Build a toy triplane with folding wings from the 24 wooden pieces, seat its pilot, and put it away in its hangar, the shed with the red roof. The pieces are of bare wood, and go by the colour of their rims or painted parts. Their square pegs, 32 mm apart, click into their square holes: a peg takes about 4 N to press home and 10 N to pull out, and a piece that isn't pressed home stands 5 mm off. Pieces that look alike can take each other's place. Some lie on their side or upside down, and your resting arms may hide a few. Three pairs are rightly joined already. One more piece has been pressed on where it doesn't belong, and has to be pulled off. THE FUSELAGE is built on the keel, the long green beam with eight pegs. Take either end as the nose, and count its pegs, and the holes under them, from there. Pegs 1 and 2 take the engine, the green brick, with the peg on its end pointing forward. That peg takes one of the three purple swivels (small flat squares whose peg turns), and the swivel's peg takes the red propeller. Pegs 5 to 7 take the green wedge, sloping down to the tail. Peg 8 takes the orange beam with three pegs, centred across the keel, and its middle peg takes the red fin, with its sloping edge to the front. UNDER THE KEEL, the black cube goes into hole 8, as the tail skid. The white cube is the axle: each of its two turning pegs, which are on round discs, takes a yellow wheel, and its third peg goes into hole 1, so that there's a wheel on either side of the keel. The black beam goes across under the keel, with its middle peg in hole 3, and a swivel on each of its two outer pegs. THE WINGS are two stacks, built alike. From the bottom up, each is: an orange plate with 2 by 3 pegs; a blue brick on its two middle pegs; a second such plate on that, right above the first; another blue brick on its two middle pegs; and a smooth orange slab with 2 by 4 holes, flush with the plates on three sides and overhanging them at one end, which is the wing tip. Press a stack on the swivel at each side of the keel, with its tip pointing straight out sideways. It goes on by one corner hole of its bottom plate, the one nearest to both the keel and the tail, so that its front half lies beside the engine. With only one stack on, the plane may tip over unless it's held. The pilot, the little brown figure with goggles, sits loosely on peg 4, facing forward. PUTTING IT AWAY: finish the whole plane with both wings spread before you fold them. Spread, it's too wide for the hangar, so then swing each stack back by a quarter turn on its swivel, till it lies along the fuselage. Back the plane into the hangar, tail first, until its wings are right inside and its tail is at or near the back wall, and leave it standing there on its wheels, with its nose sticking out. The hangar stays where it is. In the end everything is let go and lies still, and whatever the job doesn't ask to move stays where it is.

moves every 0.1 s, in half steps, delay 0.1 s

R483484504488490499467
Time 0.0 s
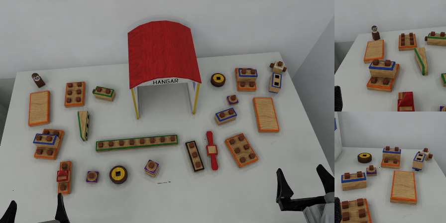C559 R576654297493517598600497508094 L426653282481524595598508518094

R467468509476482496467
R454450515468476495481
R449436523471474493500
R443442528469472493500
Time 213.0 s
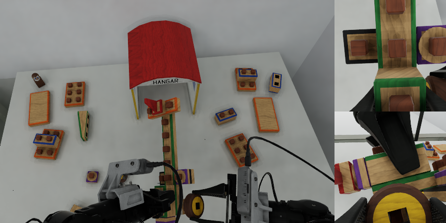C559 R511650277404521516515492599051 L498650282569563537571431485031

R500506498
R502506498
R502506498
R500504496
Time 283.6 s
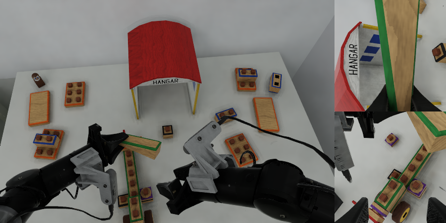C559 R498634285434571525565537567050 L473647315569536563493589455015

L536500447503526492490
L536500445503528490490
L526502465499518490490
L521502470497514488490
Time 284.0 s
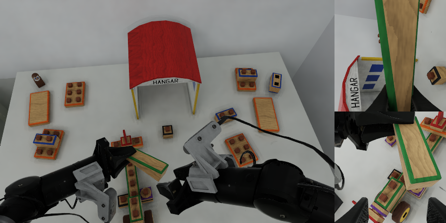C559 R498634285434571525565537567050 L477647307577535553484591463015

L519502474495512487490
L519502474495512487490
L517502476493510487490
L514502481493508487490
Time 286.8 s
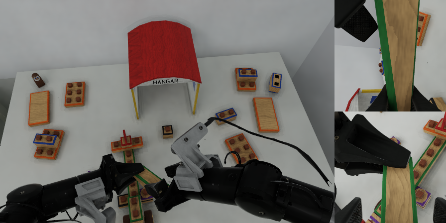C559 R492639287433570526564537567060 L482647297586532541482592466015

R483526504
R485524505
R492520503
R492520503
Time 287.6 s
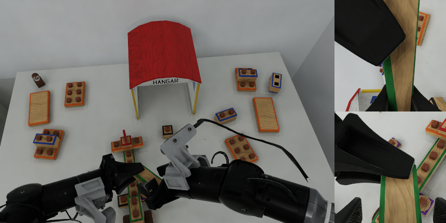C559 R488643289433570526564537567060 L482647297586532541482592466015

R500508498
R500508498
R500508498
R500506498
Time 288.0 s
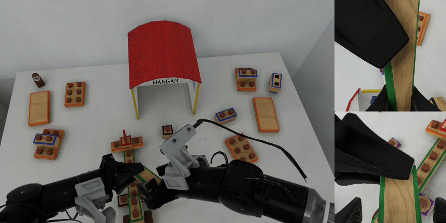C559 R488644289433570526564537567060 L482647297586532541482592466015

R500504498
hold
hold
R498500500500500502460
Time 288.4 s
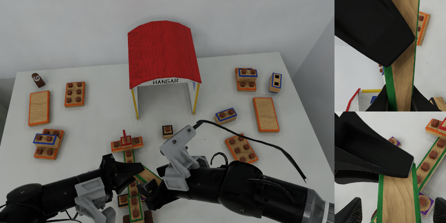C559 R488645289433570526564537567060 L482647297586532541482592466015

R500500500500500500460
R500500500500500500460
R500500500500500500469
R500500500500500500469
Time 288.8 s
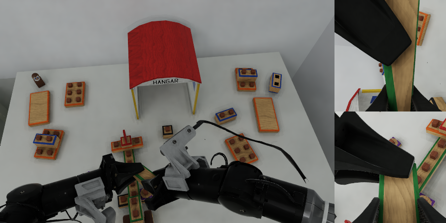C559 R488645289433570526564537567031 L482647297586532541482592466015

R500500500500500500469
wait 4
L502500500500500500514
L500500500500500500514
L500500500500500500511
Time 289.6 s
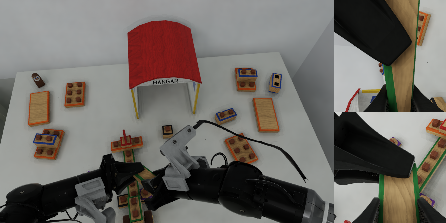C559 R488645289433570526564537567031 L482647297586532541482592466021

hold
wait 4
R524500519502504496490 L490484497
R551500535507508495490 L483468494
R569500548511512493490 L477456490
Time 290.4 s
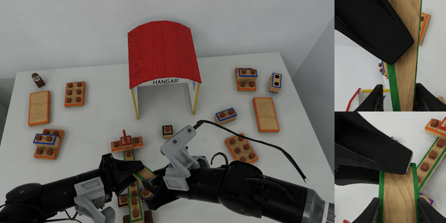C559 R489645290434570526565536567031 L482646297586532541482592466027

R555494534509508495490 L483468490
R557496532507508493490 L484472498502494498500
R569496535509510491490 L481472508502488498500
R582498541511512489490 L478466516502484498500
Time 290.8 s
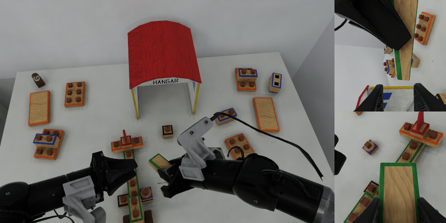C559 R498645296438571533570532564031 L479640296586531541483593466027

R559498528509508493490 L482476514502488498500
R562500527509508491490 L483480524502484496500
R572502528509510489490 L482480534503478494500
R587504531509514487490 L479474546503470492500
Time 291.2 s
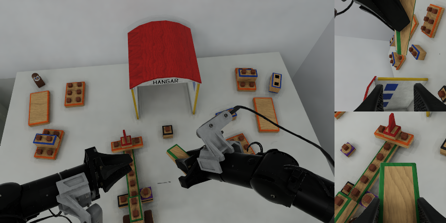C559 R508645301442571539574526561031 L477636298584529546486593466027

R564504523507510489490 L480480538503474494500
R564506519505510488490 L480480540501472494500
R575508518505510486490 L478478542501470492500
R588510519508512485490 L473474549501466490500
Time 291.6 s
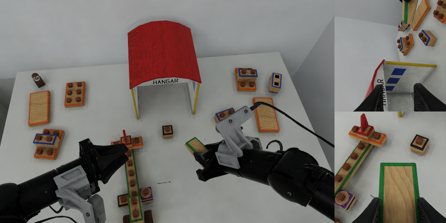C559 R519646305448572546579521557031 L474633303579526556493594465027

R565510513505508488490 L478480538503474492500
R566512507503510486490 L474480535501474492500
R574514506503512486490 L472478535501472492500
R590518507504516482490 L468476539499466490500
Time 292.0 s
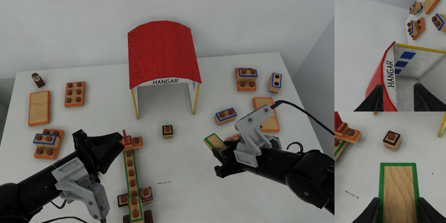C559 R530646308455573551583514553031 L471631308572523565502594465027

R566514505503510486490 L475480532501474492500
R566516499502510484490 L471480529499474490500
R575520496502512484490 L469480529499472490500
R591524493502516482490 L464478532497468488500
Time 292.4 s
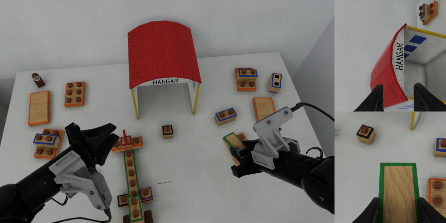C559 R542648308463574556588508548031 L468629313564520574512593464027

R565520495500510484490 L456478534494462485500
R536514498497504490490 L450478535492458481500
R514510499497502494490 L447480531490456479500
R508510499 L445484526488458477500
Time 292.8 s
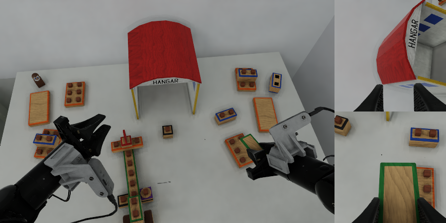C559 R550649308470575560590502544031 L462627318550519584527589464027

R506510499 L446488520486460476500
R504508498 L448492515486462476500
R504508498 L453496507484464476500
R504506498 L455500503482464478500
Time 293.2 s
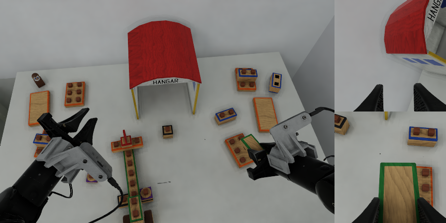C559 R551650308471575559590501543031 L454627321533521592548580464027

R502504500 L460506498480466478500
R502504500 L462508494480470478500
L469512487480472478500
L474514483480474478500
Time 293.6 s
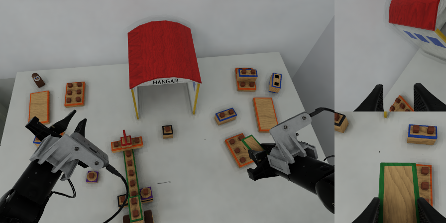C559 R551650307471575559590501543031 L447631321518530594566567466027

L480518480478476478500
L484520476476478477500
L491522473476480479500
L493524469474482479500
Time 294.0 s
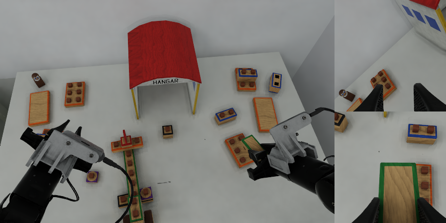C559 R551650308471576559590501543031 L444636317509543590582549469027

L500526466474486479500
L504528462474488481500
L512528459472492483500
L515528457472492483500
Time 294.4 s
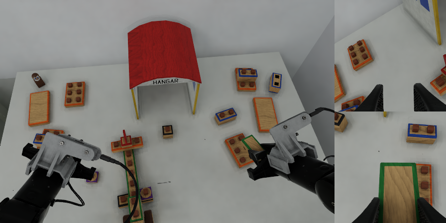C559 R551650308471576559590501543031 L444643311507557582592528472027

L517524456474494483500
L516520459477496486500
L514514465481500492500
L511508473484502496500
